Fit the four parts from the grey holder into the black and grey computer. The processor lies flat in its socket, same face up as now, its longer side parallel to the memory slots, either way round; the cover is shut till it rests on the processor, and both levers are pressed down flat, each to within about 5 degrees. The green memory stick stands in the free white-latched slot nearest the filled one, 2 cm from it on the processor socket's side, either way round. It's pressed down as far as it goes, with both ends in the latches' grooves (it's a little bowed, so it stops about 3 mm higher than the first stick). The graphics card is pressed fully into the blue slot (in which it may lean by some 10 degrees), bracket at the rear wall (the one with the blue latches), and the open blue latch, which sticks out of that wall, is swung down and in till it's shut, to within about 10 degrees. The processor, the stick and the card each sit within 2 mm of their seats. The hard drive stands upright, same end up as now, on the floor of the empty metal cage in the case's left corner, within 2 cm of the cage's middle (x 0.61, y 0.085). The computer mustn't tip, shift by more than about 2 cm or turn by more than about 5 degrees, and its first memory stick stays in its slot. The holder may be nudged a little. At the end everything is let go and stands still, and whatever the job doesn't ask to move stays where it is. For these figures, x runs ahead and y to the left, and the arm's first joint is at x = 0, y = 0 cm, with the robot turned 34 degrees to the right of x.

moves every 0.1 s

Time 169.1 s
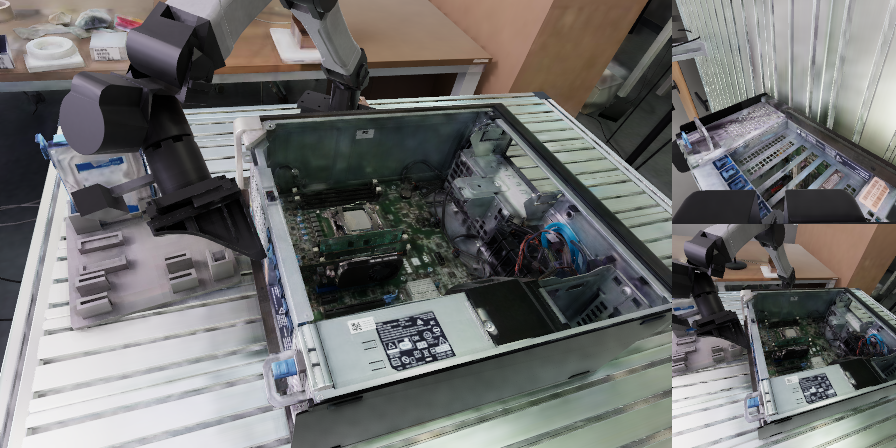C547 R486599323546563438484575564000

R508499501
R509496501
R509494501
R510493501
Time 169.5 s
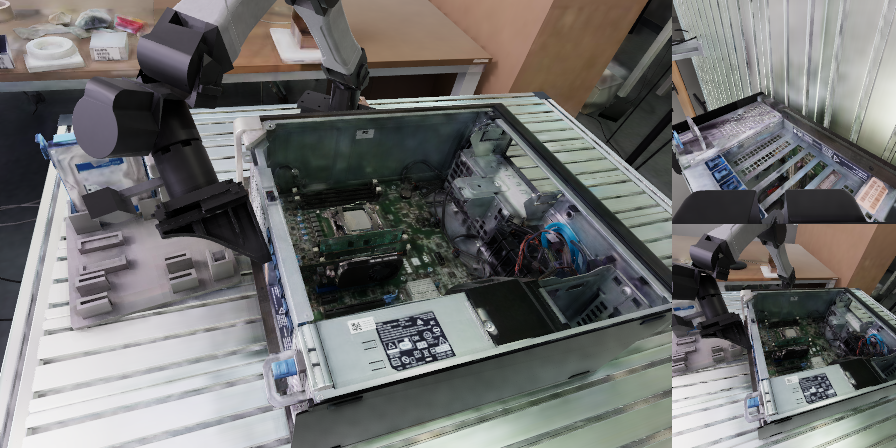C547 R488601324545564437483575564000

R510494501
R509494501
R509493501
R510493501
R510493501
R510493501
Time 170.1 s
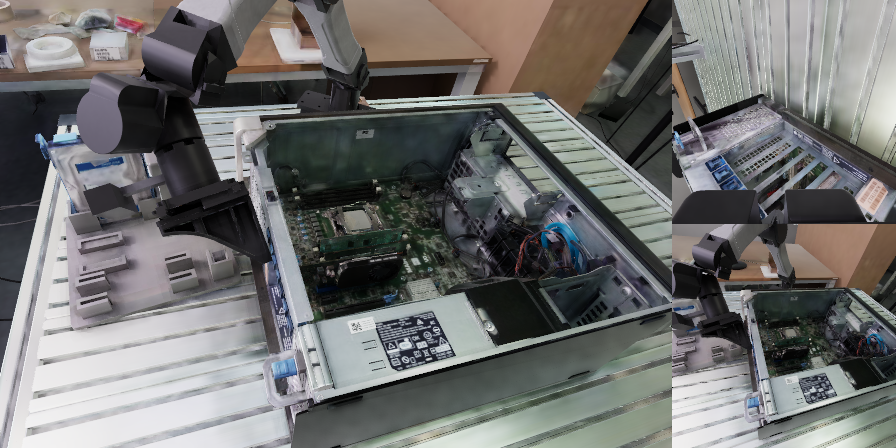C547 R488601324543564436483575564000

R509494501
R509494501499498498500
R509494501499498497500
R508494501499498497500
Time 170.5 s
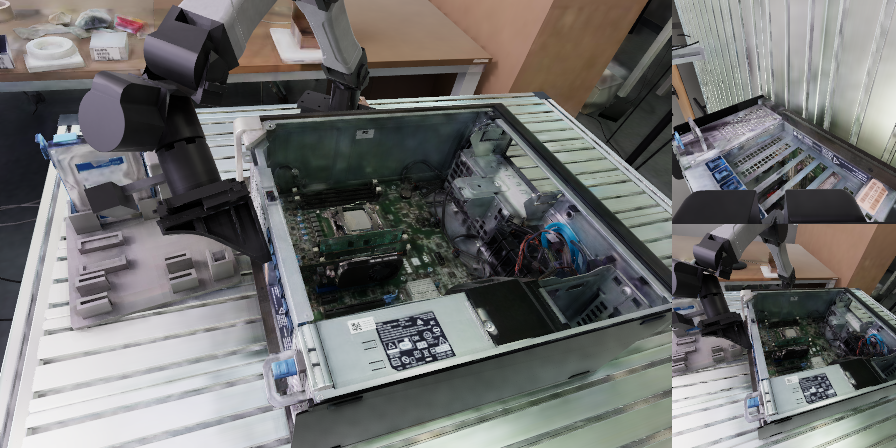C547 R488601324542564436483575564000

R508494501499498497500
R508494501499498497500
R494494498499498497500
R481493496499498497500
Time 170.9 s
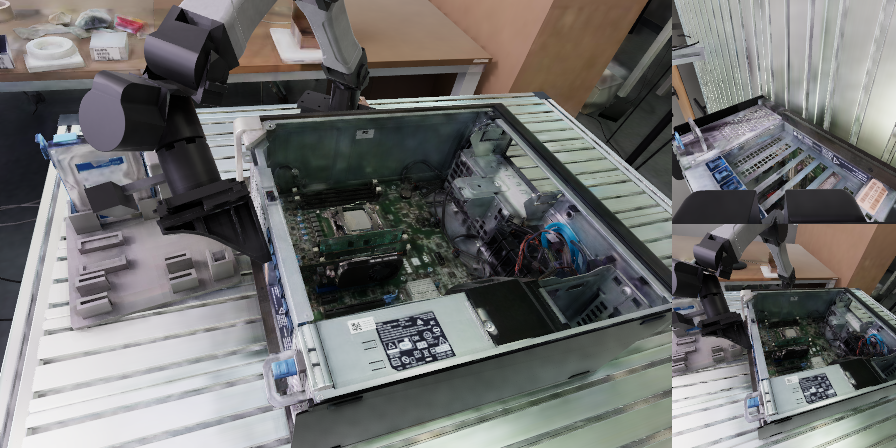C547 R488600324542564436483575564000

R470488504499498497521
R461489512499498497521
R458504520503500499519
R455518526506503500533
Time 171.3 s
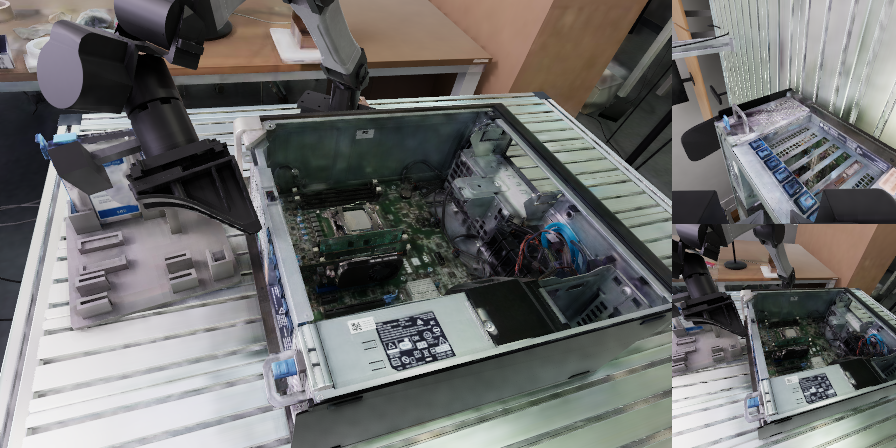C547 R483587324547558433482580557028

R461526526508503500533
R469527524508502500522
R473524520506502501500
R474521516505502501500
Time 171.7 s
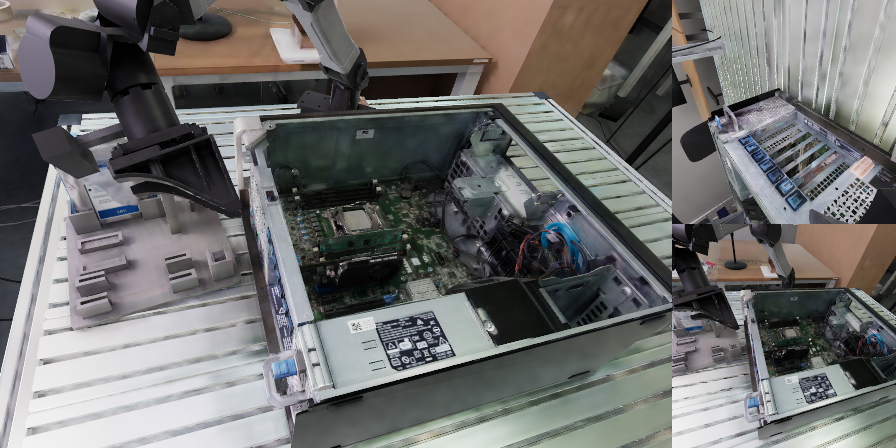C547 R479588330548559435483579559056

R475520514504502502500
R474518513504503502500
R472517513504504503500
R472516513504504503500
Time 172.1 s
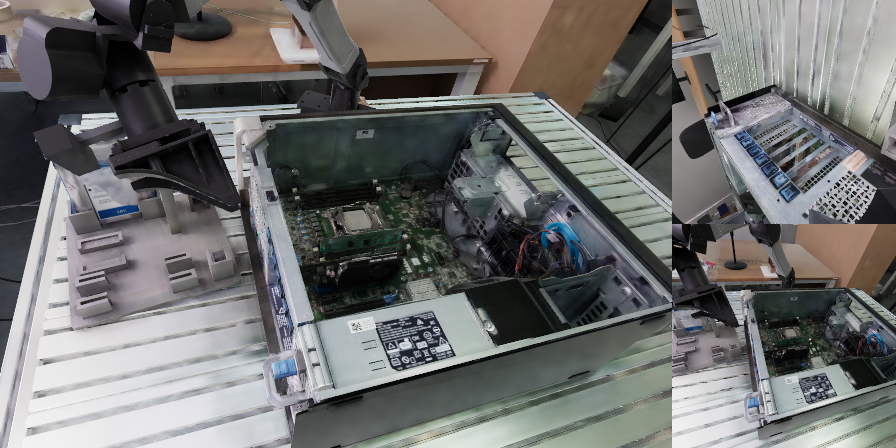C547 R478588333550559436484578560056

R473515512503504503500
R475514510503503503500
R476514507502503504500
R478514506502503504500
